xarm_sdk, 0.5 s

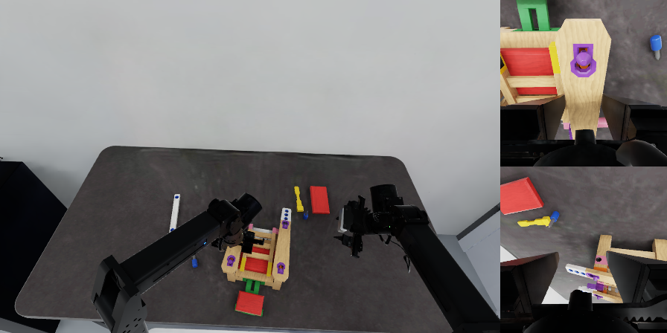R 332 -222 172, 33 41 -85, -94 27 -23, 55. L 284 88 130, 18 -3 -98, 16 99 0, 41. Camera -55 41 886, 66 1 -75, 4 -100 2
right.set_servo_cartesian([332.4, -221.9, 171.8, -165.1, 28.3, -99.0])
right.set_gripper_position(531)
left.set_servo_cartesian([283.7, 88.0, 130.1, -179.9, 10.3, 171.0])
left.set_gripper_position(401)

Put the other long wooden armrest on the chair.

right.set_servo_cartesian([332.2, -221.8, 171.9, -165.1, 28.3, -99.0])
right.set_gripper_position(538)
left.set_servo_cartesian([287.9, 87.3, 127.0, -179.7, 10.4, 171.0])
left.set_gripper_position(0)
